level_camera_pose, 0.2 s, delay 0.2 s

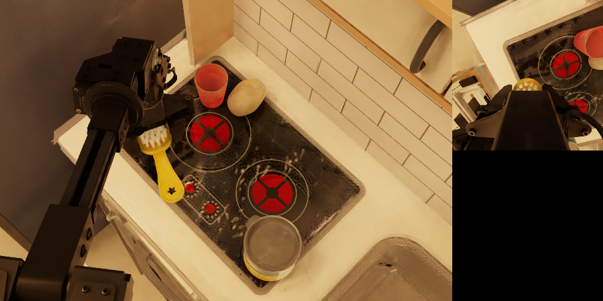R -83 641 302, -1 100 -2, 92 1 39, 39. Camera 728, 0 91 40, 100 0 0
R479660326499600498592501539039

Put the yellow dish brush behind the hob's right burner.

R495658325500600500593500537000
